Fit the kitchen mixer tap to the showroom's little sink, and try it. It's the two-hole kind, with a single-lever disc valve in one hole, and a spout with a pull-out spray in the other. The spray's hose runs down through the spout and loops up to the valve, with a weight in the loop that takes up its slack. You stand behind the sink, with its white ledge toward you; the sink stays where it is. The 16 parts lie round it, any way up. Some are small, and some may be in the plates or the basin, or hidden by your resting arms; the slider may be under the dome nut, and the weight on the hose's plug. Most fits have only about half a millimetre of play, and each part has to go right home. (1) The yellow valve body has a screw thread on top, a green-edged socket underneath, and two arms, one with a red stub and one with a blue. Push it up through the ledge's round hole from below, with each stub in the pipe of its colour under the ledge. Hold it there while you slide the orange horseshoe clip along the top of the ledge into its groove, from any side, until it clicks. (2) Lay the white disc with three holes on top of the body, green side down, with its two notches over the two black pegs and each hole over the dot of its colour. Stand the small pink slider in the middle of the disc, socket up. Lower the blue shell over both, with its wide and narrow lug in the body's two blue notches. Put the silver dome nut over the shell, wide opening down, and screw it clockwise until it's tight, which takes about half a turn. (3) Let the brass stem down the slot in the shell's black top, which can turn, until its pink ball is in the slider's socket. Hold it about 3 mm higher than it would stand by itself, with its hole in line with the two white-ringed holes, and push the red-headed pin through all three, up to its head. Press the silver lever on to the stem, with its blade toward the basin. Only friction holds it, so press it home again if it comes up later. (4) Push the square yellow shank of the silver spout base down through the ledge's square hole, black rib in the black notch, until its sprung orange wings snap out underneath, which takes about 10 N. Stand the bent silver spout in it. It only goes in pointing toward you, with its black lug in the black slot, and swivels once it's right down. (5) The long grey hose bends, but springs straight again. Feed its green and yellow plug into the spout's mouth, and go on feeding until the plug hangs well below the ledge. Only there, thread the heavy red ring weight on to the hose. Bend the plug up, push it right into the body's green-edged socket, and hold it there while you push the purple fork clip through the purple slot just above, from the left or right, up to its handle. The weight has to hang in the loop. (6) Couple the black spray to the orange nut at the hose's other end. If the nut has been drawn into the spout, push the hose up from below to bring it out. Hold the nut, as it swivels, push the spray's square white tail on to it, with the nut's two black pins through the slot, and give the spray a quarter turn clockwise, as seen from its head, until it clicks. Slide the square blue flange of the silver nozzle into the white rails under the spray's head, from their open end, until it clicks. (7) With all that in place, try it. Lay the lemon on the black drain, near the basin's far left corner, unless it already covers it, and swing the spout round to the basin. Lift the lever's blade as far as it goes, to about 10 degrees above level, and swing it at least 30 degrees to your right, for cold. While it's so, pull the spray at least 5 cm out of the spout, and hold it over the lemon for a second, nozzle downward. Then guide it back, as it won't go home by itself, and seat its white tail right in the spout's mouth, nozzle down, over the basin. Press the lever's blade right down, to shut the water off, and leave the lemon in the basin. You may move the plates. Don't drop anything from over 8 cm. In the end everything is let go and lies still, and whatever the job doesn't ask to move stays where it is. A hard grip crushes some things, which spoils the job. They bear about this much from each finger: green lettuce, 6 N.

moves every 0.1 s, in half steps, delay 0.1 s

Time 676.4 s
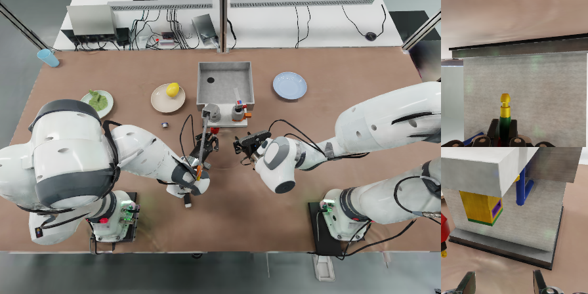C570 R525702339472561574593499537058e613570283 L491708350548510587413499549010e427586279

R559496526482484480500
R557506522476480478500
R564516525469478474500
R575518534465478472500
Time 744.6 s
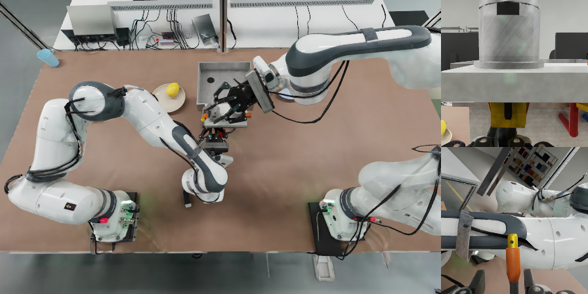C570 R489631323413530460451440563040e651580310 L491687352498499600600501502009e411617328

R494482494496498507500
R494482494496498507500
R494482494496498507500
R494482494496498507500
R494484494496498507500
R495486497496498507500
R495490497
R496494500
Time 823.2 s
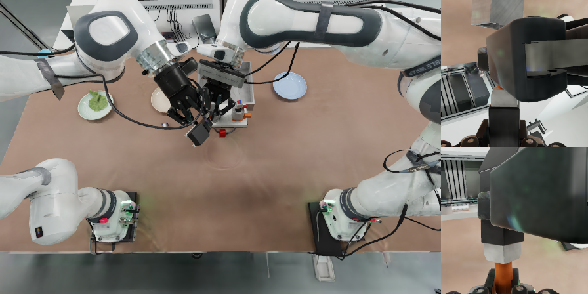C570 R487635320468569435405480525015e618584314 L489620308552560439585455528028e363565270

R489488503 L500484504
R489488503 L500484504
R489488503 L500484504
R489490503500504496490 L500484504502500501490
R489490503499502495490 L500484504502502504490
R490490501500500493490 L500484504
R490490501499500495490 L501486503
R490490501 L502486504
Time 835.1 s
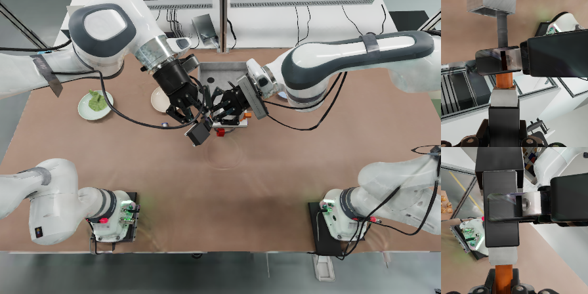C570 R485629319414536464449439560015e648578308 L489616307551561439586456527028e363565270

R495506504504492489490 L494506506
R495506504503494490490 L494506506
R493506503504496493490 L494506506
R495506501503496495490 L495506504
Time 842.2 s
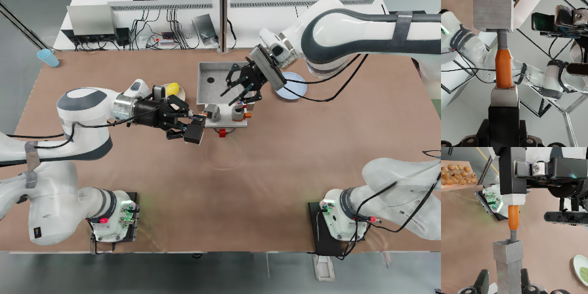C570 R502629338425558468436448556032e650571295 L485618311597503476517422561028e330576262

hold
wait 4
L503506502
L507512504503498499490
L514522508503496499490
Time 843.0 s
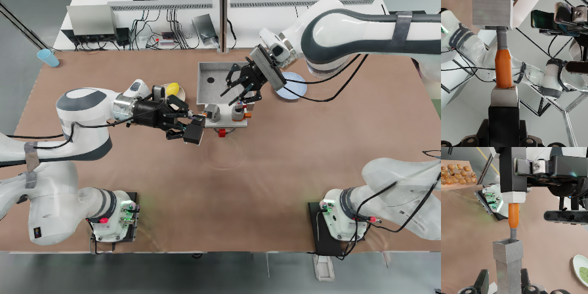C570 R502629338425558468436448556032e650571295 L485618310597503476517422561028e330576263

L518534513504494500490
L519542523503496502490
L518546532503496507490
L520546537502498508490
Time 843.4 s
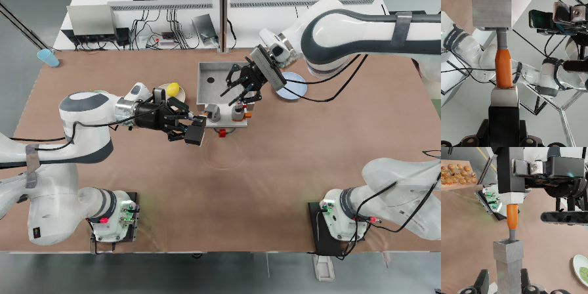C570 R502629338425558468436448556032e650571295 L485619310598500478513421560028e330576264

L521544536500498507490
L522540537501500505490
L522536537
L524534538501500505490
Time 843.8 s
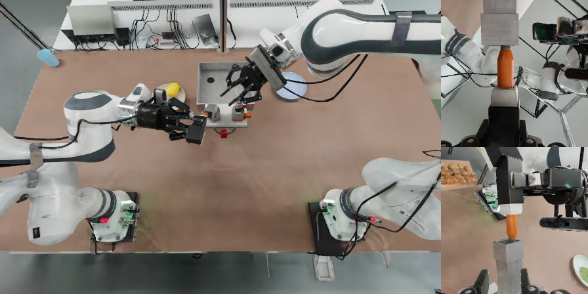C570 R502629338425558468436448556032e650571295 L485622312598500479513421560028e331575265

L524532538500500507490
L525530536500500507490
L523528532501500505490
L520526528501500505490
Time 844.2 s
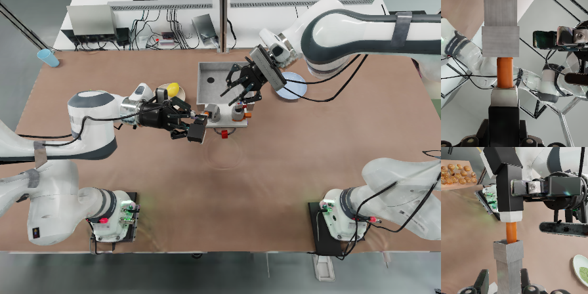C570 R502629338425558468436448556032e650571295 L486624314598500479513421560028e333574266

L520524526501500505490
L518522525501500505490
L518522525501500505490
L518522525501500505490
L518520525501500505490
L518520525501500505490
L518522525501500505490
L518522525501500505490
L518522525501500505490
L518522525501500505490
L518522525501500505490
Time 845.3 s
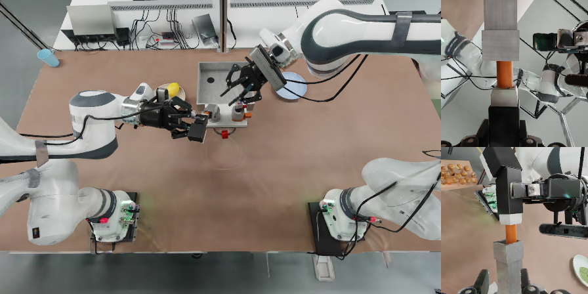C570 R502629338425558468436448556032e650571295 L486624315598500479513421560028e335573267

L517524522500500507490
L516526516500500507490
L510526511500500507490
L506522506499500506490
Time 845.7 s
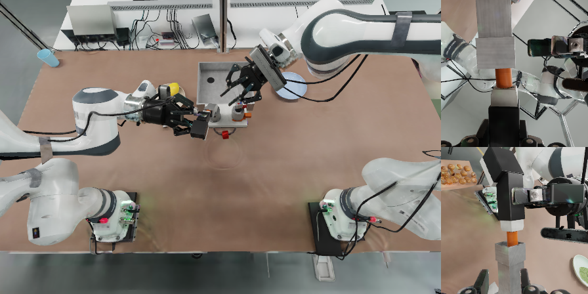C570 R502629338425558468436448556032e650571295 L488624317598501479513420559028e338572267

L503520502
L502518501
L500518500
L500518500
L500518500
L500518500
L500518500
L500516500
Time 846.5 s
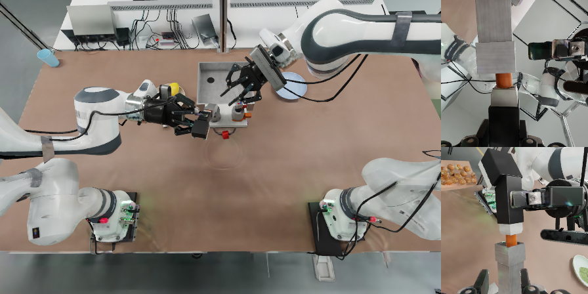C570 R502629338425558468436448556032e650571295 L488625318598501479514420559028e339571268

L500514500
L500510500
L498506499
L498504499
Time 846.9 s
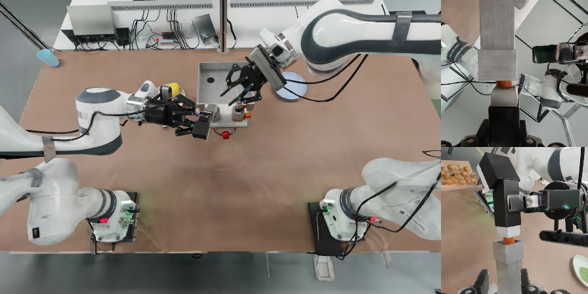C570 R502629338425558468436448556032e650571295 L489626318598503479515421559028e340571268

L498504499
L498506499
L497508498
L497510498
L495510497501502503490
L495510497
L495508497
L495508497
L495508497
L495508497
L495508497
L495506497
L495504497
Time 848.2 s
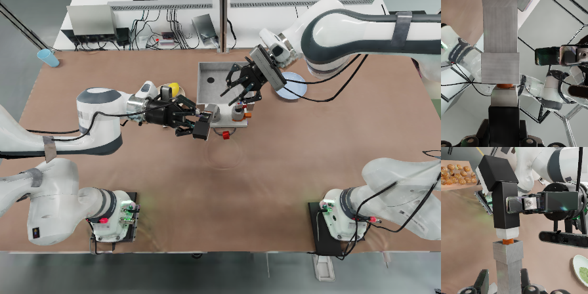C570 R502629338425558468436448556032e650571295 L489627318598503479515421559028e340571268

L496502495
L496500495
L498500496
L498500496
L498500496
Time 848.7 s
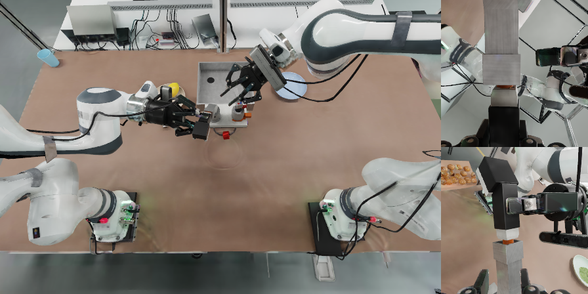C570 R502629338425558468436448556032e650571295 L488628318598504479516421559028e341571268

L498500496
L498500496
L498500496
L498500496
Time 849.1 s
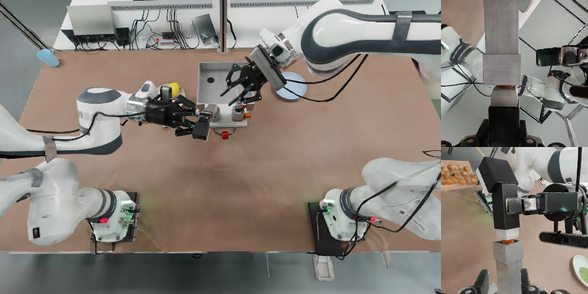C570 R502629338425558468436448556032e650571295 L488628318598504479516420558028e341571268

L498500496
L498500496
L498498496
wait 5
L499498502
L500500504
L500502507
L501504510
L501506510
L502506508
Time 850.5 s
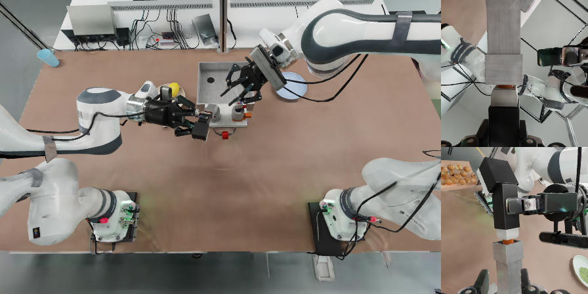C570 R502629338425558468436448556032e650571295 L488628318598504478516421559028e340571268

L502506508
L503506507
L503506507
L503506507
L503506507
L503506507
L503506507
L503506507
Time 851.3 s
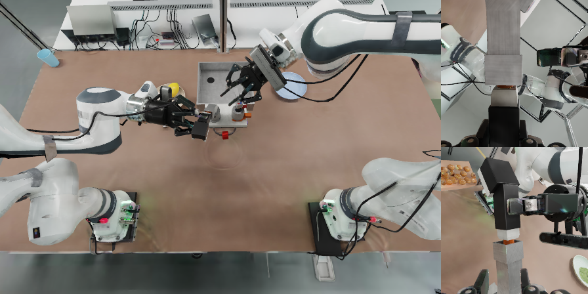C570 R502629338425558468436448556032e650571295 L488628318598503478516421559028e341571268

L503504507
L503502507
L504500505
L504500505
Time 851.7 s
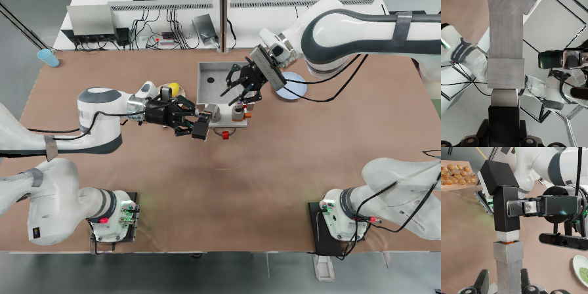C570 R502629338425558468436448556032e650571295 L488629318598504478516421559028e341570268

L503500502
hold
hold
hold
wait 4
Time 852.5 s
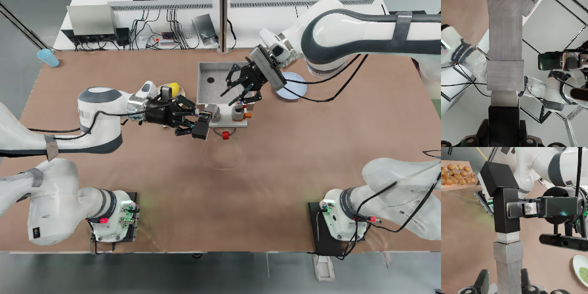C570 R502629338425558468436448556032e650571295 L488629319598504478516421559028e342570268

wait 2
L503500502
L504502505
L505504508
L504506509
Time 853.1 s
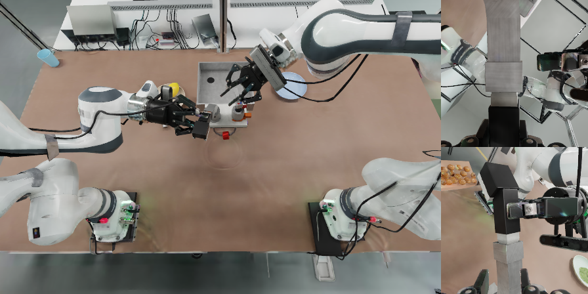C570 R502629338425558468436448556032e650571295 L488629319598504478516421559028e342570269

L503504507
L502502504
hold
hold
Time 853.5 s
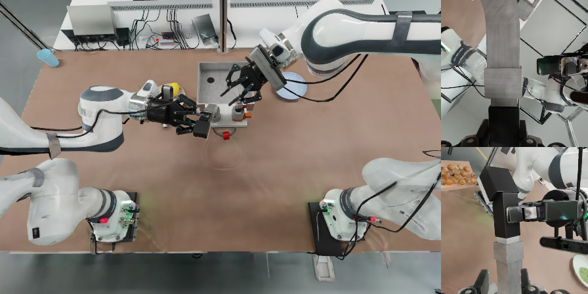C570 R502629338425558468436448556032e650571295 L489630320598504479516421559028e343570269

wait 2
L501502503
L501504505
L500506507
L501508510
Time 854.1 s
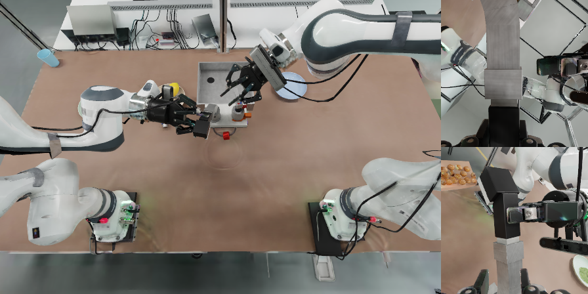C570 R502629338425558468436448556032e650571295 L489630320598504478516421559028e344570269

L502508508
L501506505
L501504503
hold
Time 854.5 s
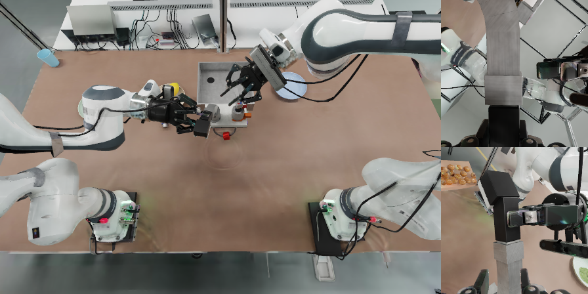C570 R502629338425558468436448556032e650571295 L489631321598504478516421559028e345569270

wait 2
L501502503
L501502503
L500504504499500497490
L501504505
L501504505
L502504504
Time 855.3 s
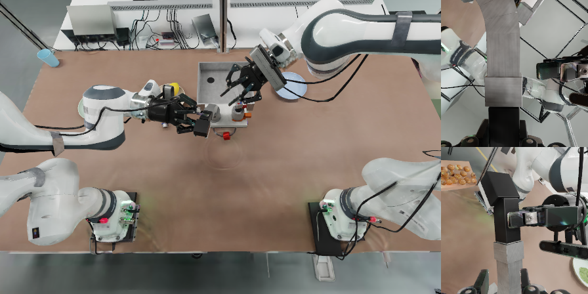C570 R502629338425558468436448556032e650571295 L489631322597503478516421559028e345569270

L501502503
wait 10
L498500503499504502490
L492500505500508500490
L485500505500518500490
L477498507501526503490
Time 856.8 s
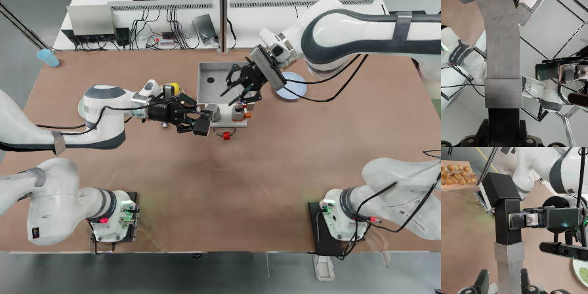C570 R502629338425558468436448556032e650571295 L488631322597502477515421559028e346569271

L475498511500532504490
L475500511500534504490
L475500511500536504490
L478500510499536506490
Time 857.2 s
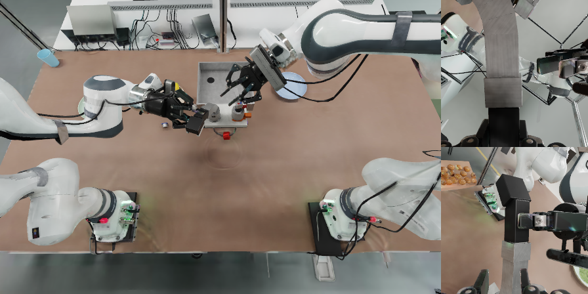C570 R502629338425558468436448556032e650571295 L484631323593500464522420556028e351568274

L479500511500536507490
L481502512500532507490
L485502510500528507490
L486502508499526509490
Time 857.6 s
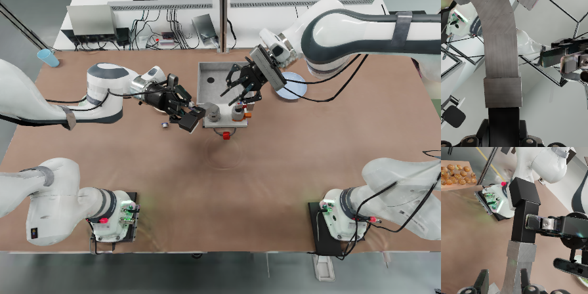C570 R502629338425558468436448556032e650571295 L481630325587500451529419552028e360566277

L485502510499526509490
L485502510499524509490
L485502510499520509490
L487504506502516508490
